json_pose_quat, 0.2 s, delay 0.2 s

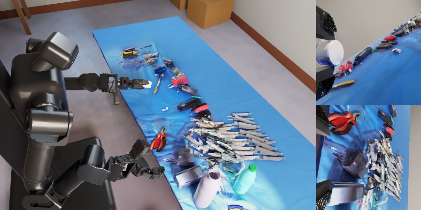R 373 -320 112, 78 24 -58, 28 -96 -3, 82. L 479 181 98, 96 -16 -22, -10 56 -82, 50. Camera 178 -826 1064, 24 63 -74, 94 -34 1
{"right": {"position": [0.373, -0.320, 0.112], "rotation": [0.077, -0.880, -0.118, -0.453], "gripper": 0.082}, "left": {"position": [0.479, 0.181, 0.098], "rotation": [0.519, -0.322, 0.713, -0.344], "gripper": 0.050}}

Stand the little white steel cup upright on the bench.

{"left": {"position": [0.487, 0.146, 0.065], "rotation": [0.609, -0.112, 0.775, -0.126], "gripper": 0.009}}
